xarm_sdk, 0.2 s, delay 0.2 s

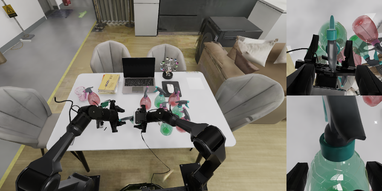R 320 23 138, 33 66 -68, 91 -3 41, 68. L 277 93 242, 36 -53 -76, 93 9 37, 50. Camera -115 0 864, 66 -3 -75, -5 -100 0
right.set_servo_cartesian([320.1, 23.1, 138.0, 148.8, -37.6, 108.3])
right.set_gripper_position(644)
left.set_servo_cartesian([277.1, 92.7, 241.9, 154.3, 31.9, 81.6])
left.set_gripper_position(471)

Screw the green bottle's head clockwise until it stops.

right.set_servo_cartesian([320.6, 22.5, 134.8, 148.6, -36.8, 108.6])
right.set_gripper_position(470)
left.set_servo_cartesian([274.2, 92.3, 238.7, 156.0, 31.8, 82.1])
left.set_gripper_position(463)
